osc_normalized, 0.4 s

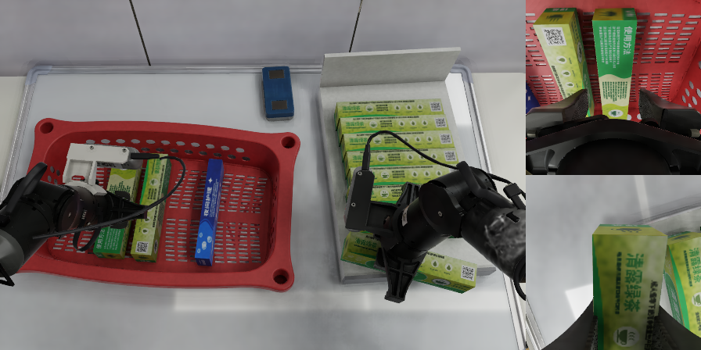R 223 -181 138, 3 14 -99, 96 -28 -1, 26. L 325 240 102, 37 -3 -93, 12 99 1, 54. Camera 7 0 868, 43 -1 -90, -3 -100 0

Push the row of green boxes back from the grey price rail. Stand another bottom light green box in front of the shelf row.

[0.061, -0.060, -0.061, -0.023, -0.009, 0.232, 0.82, -0.003, 0.011, -0.012, 0.000, 0.000, 0.000, -0.07]
